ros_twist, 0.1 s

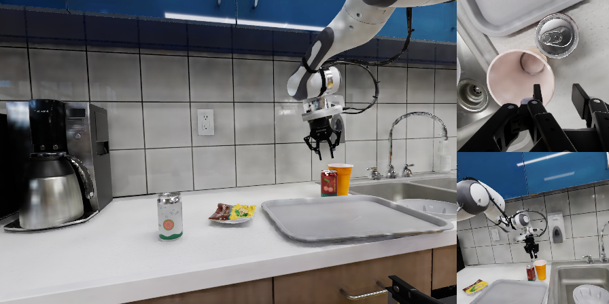R 687 -133 154, -11 -15 -98, 50 85 -18, 39. Camera -71 427 234, 97 -22 -6, -22 -97 -3

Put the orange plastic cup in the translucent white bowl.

twist: {linear: {x: -0.002, y: -0.009, z: -0.057}, angular: {x: 0.00, y: 0.00, z: 0.00}}
gripper: {position: 0.040}
